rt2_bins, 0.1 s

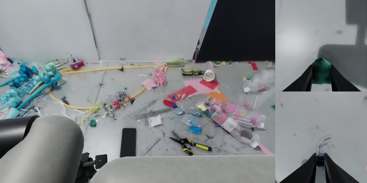R 179 -508 35, 8 23 -97, 93 -37 -2, 12. L 211 253 32, 5 -25 -97, -98 -19 0, 26. Base. Camera 64 60 676, 69 0 -72, -1 -100 0

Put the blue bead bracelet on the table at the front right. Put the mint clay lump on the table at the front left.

0 128 127 126 128 127 128 236 116 129 123 128 134 129 196 128 128 128
